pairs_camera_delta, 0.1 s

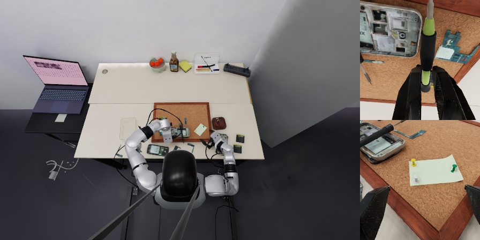R 166 98 1017, -63 -44 64, 72 -63 29, 82. L -87 58 1002, -5 21 98, -98 20 -9, 11. Camera 1002, -1 -44 -90

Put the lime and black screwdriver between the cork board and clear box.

L: position x=-33 y=+3 z=+4 rotation rx=-0.1 ry=+1.4 rz=+3.9 grip=-11
